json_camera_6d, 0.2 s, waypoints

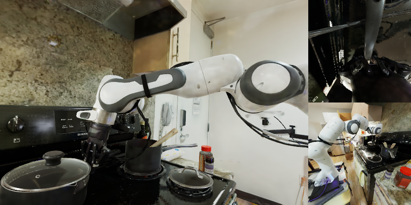R -232 238 561, -23 97 -8, 86 17 -48, 26. Camera 295, 5 -100 2
{"arm": {"position": [-0.232, 0.238, 0.561], "rotation": [0.454, 0.180, 0.873, 0.860, 0.169, -0.482], "gripper": 0.026}}

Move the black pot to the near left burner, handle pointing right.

{"arm": {"position": [-0.196, 0.223, 0.514], "rotation": [0.504, 0.185, 0.844, 0.858, 0.010, -0.514], "gripper": 0.000}}
